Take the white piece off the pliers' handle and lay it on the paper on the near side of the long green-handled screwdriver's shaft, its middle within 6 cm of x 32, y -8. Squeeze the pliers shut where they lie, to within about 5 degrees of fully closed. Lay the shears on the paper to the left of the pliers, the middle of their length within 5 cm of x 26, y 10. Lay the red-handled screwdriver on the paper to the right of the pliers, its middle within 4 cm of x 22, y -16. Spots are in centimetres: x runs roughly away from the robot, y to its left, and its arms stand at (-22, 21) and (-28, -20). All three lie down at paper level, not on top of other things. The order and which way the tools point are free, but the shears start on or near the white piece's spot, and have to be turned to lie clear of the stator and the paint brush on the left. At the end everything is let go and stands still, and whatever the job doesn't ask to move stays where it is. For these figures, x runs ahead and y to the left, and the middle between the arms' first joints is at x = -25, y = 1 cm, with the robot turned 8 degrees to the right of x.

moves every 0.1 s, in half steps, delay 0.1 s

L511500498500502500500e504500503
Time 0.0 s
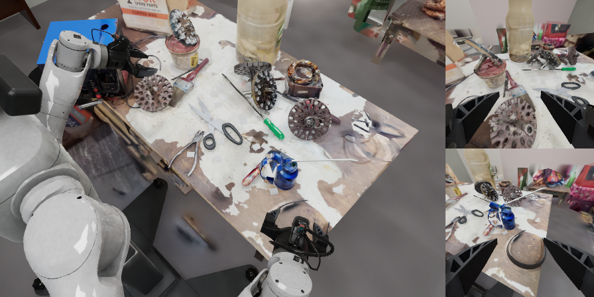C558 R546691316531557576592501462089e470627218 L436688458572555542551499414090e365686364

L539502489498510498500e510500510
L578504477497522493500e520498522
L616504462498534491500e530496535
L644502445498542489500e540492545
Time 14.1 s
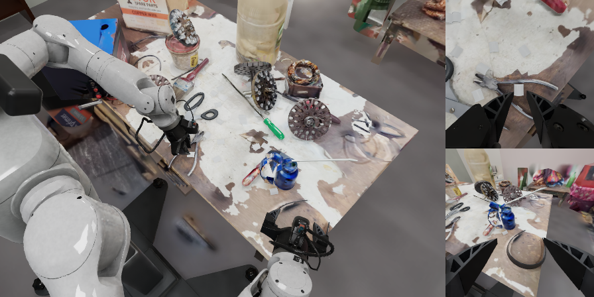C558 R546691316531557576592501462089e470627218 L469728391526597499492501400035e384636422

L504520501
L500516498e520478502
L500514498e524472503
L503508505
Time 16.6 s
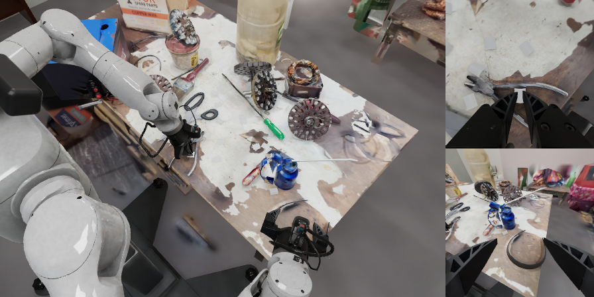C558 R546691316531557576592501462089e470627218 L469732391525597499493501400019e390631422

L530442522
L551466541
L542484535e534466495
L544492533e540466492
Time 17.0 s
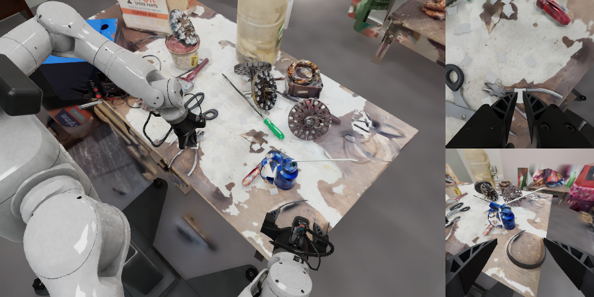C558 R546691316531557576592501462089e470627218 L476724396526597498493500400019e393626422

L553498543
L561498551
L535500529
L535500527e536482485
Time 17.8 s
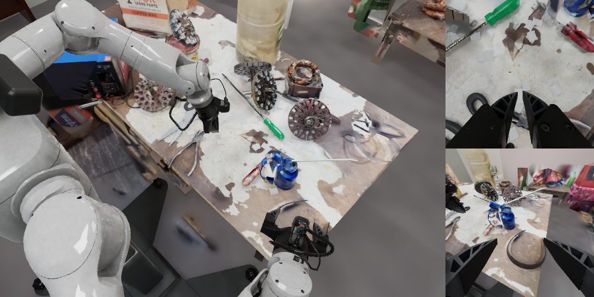C558 R546691316531557576592501462089e470627218 L495724411526596499493501400019e409621415

L541510531
L545508538e550504463
L532508523e541500467
L521512516
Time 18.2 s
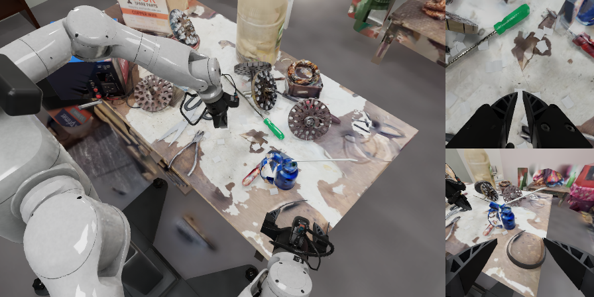C558 R546691316531557576592501462089e470627218 L502726417526597499493501400019e416623410

L514522511
L507526505
L502522500
L500518498
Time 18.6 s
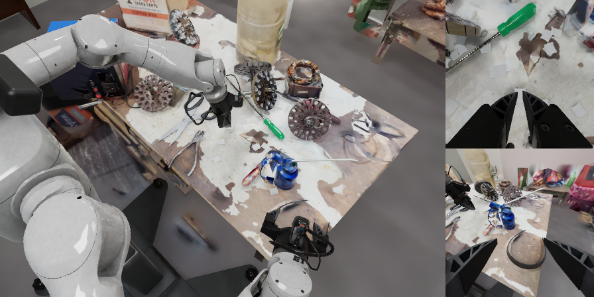C558 R546691316531557576592501462089e470627218 L504729418526597499493501400019e419626407

L498516498
L498516498
L500516500
L500514500
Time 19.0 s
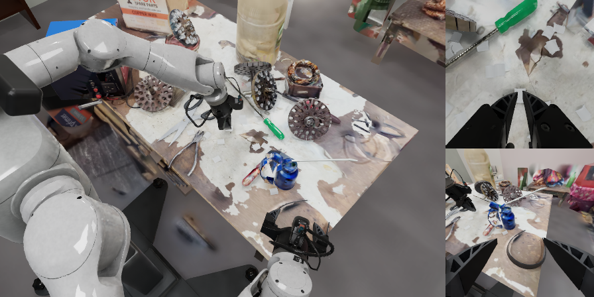C558 R546691316531557576592501462089e470627218 L504732418526597499493501400019e420628406

L498514498
L498510498500500500516
L498504500500500500516e507494495
L500502500500500500510e507492495
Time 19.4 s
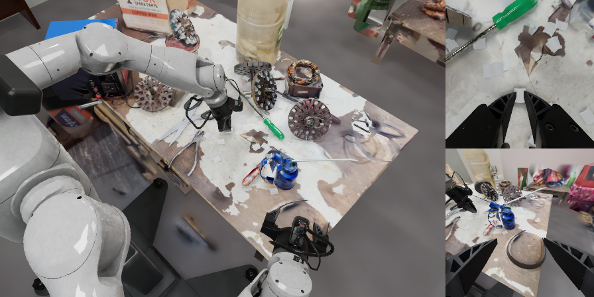C558 R546691316531557576592501462089e470627218 L504734418526597499493500400033e421629405

hold
hold
hold
hold
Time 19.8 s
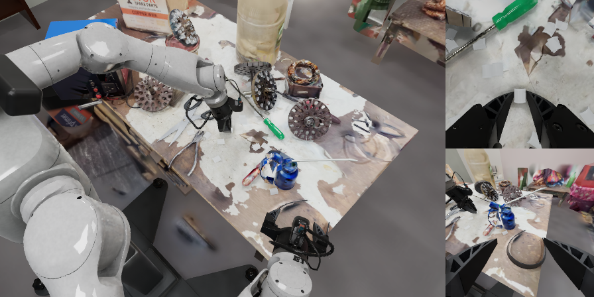C558 R546691316531557576592501462089e470627218 L504734418526597499493501400034e421627405

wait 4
R484516519498504502493 L500472500
R469530541498510502493 L498446502
R459532551497508504500 L500434508
R457534551497508504492 L491438515
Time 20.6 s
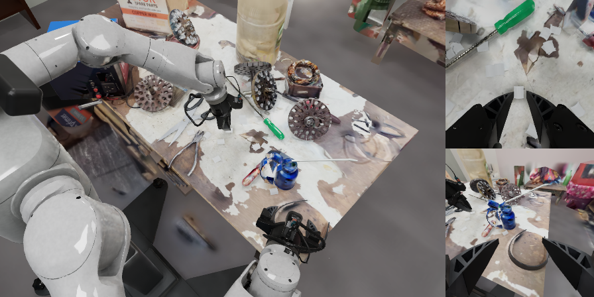C558 R542695322535558573590501456083e473628219 L504727418525597499493501400034e419622408

R457536551498508502492 L482440517
R455532550497506504495 L480442518
R460530549497508504491 L471446525
R460532549498508502492 L457450530
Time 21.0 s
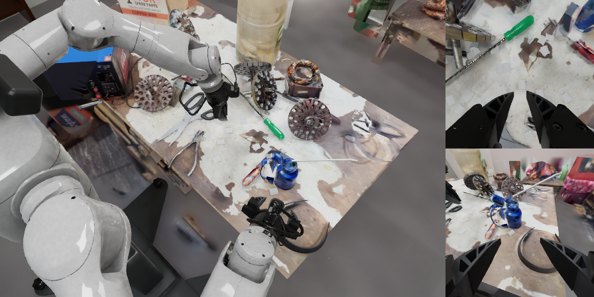C558 R535702331540560569586501449072e480627223 L499716420526597498492500400034e413613413

R455536550495506503495 L452452537e456442524
R458534549495506503492 L449454539e458442518
R460534549495506503492 L449452539
R458536547495506503495 L450452537
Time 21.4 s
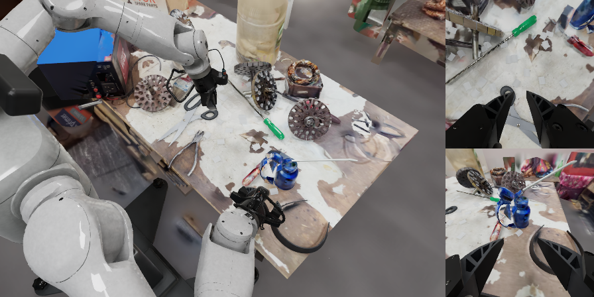C558 R528709340545562564581502442062e495623235 L489707427526597499492501400034e405603417

R470524529 L469470522
R466528528494500501492 L469470524
R469532535496508501492 L458466526
R460532545496504501495 L454460534e460458504
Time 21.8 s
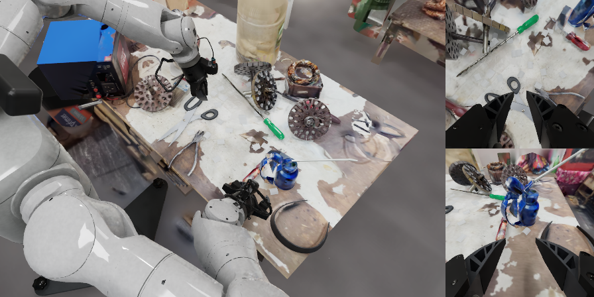C558 R522714347547564560578501438054e510615255 L481701432526597499492501400034e398597419

R471522533 L467470522e476464499
R476518528498502502492 L485484511
R481518523498506502492 L497494504
R481516525
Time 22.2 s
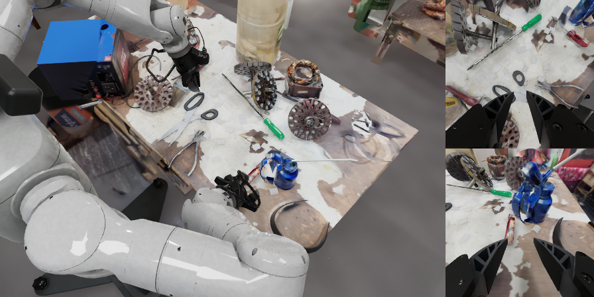C558 R518718353549566557576500435047e515617270 L477697435526597499493501400034e393593420

R486514520498502502500
R489510514
R491508513500502500500 Le510488492
R492508509 Le510486492
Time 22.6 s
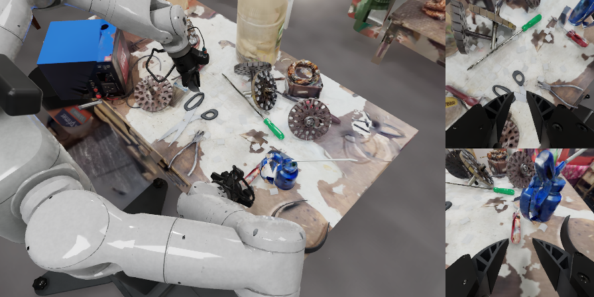C558 R515721356549566556575500434046e516619276 L477697435526596499493500400034e394592419

R492506509500502500500
R492506509
R492508509498502500500
R495506507
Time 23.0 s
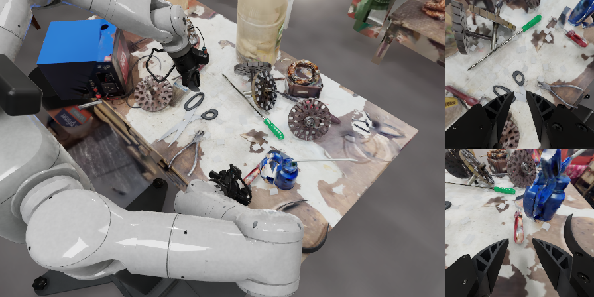C558 R514722357550567555574500433046e516620279 L477697435526597499493501400034e394591419

R497502505
hold
hold
hold
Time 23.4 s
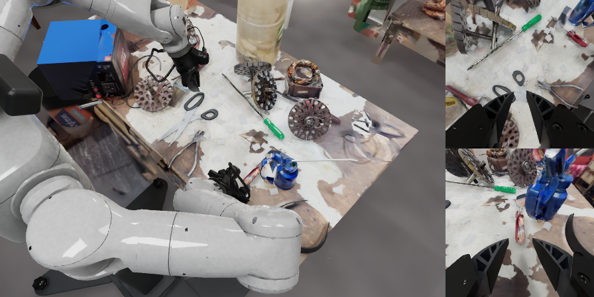C558 R514722358550567555574499433046e516621282 L477697435526597499493501400034e394591419

hold
R512516513
R520528522
R522528523
R517524518
R514520513500498500500
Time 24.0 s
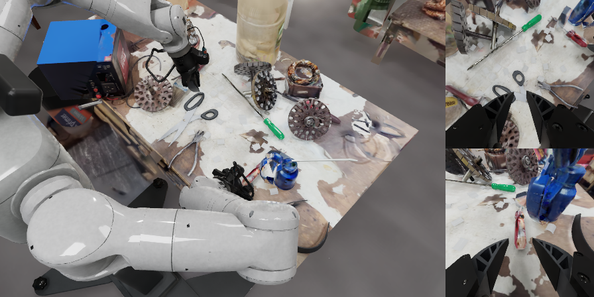C558 R517728362551567554574499432046e516623285 L477697435526597499493501400034e395591419

R510514512
R508512510
R505510507
R505510505
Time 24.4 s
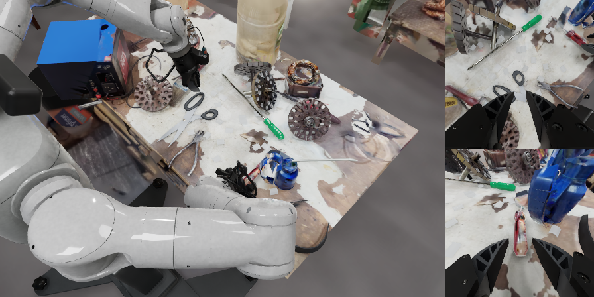C558 R519730364550567555574500433046e516625287 L477697435526597499493501400034e395591419

R505510505
R505508507
R503508507
R501506504
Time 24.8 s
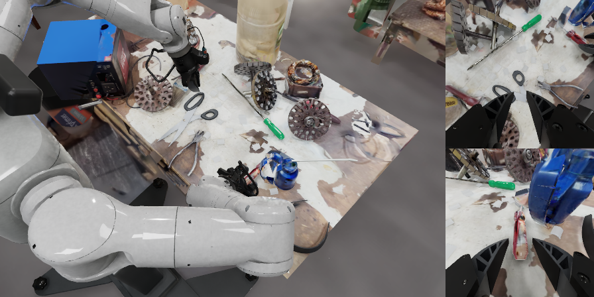C558 R520732365550567555574500433046e516626287 L477697435526597499493501400034e395591419

R500504500500500500463
R500502500500500500463
R500500502500500500476
R500500502500500500482
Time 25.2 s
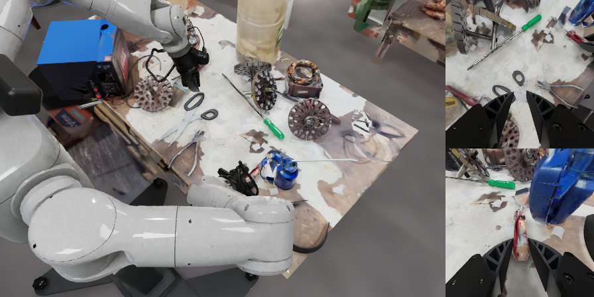C558 R520732365550567555574500433028e516627288 L477697435526597499493501400034e395591419

R500500500500498500482
R500500500500500500482
hold
hold
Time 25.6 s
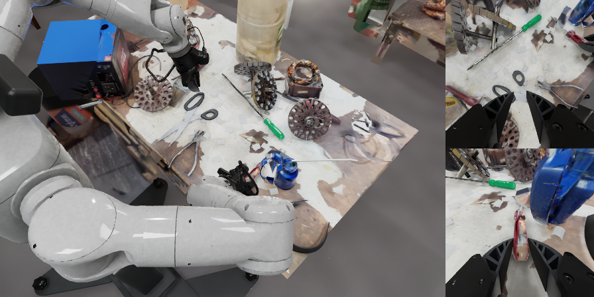C558 R520732365550567555574500433028e516627288 L477697435526597499493501400034e395591419

hold
hold
R471498492
R442496484
R445500489
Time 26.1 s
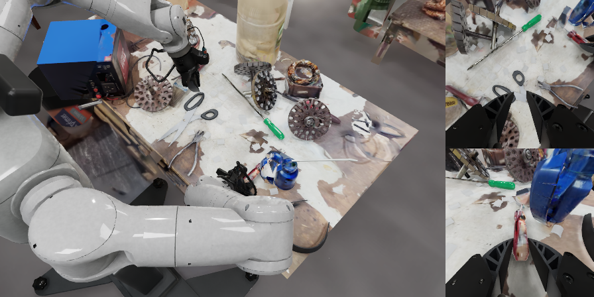C558 R516732363551566555573499432028e516627289 L477697435526597499493501400034e395591419

R445500489
R438496485
R447500489
R463484511500486502490
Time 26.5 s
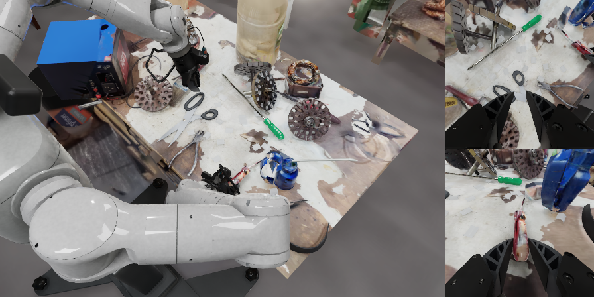C558 R505732361550567555574500433028e515628291 L477697435526597499493501400034e395591419

R469464531500478500490
R477470542502470500490
R490488541502468500490
R504498523500480498490
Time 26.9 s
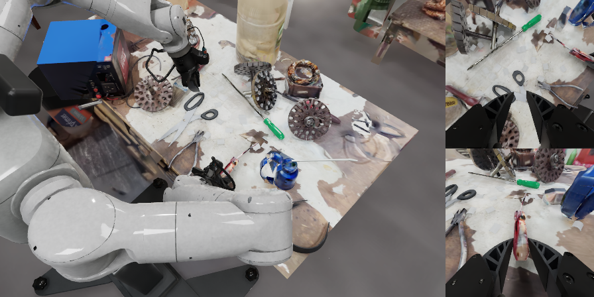C558 R499727368537567564586501449028e516625291 L477697435526597499493501400034e395591419

R505504517500486498490
R499510514500486500490
R501510515500488498490
R502506509500494498490
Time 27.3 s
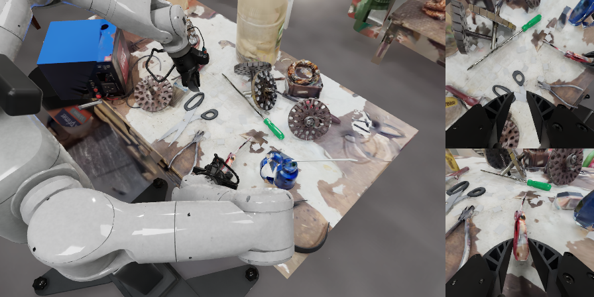C558 R500729372531567567591500458028e516625291 L477697435526597499493501400034e395591419

R501508504
R498512502
R498512502
R500510502
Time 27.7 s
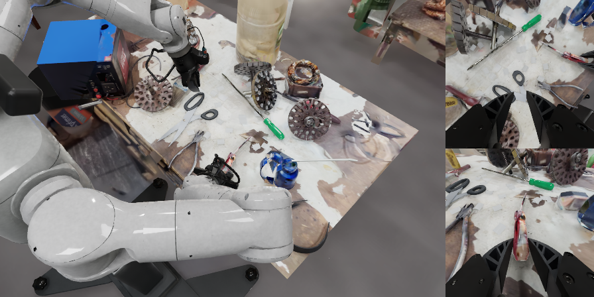C558 R500731372531567567591500458028e515626292 L477697435526597499493501400034e395591419

R499510504
R499506504
R497502504500500500519
R500500502500500500519
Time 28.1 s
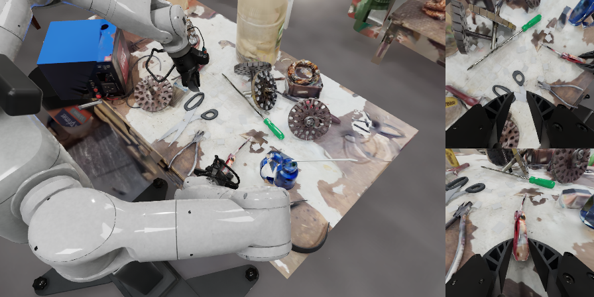C558 R500732372531567567591500458031e515627293 L477697435526597499493501400034e395591419

R500500500500500500514
hold
hold
hold
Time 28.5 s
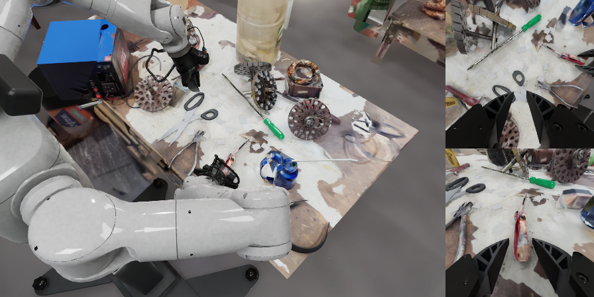C558 R500732372531567567591500458045e515625292 L477697435526597499493501400034e395591419

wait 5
R498464502
R496430501
R476432516493500505509
R456452524484498509509
R440470537482496511517
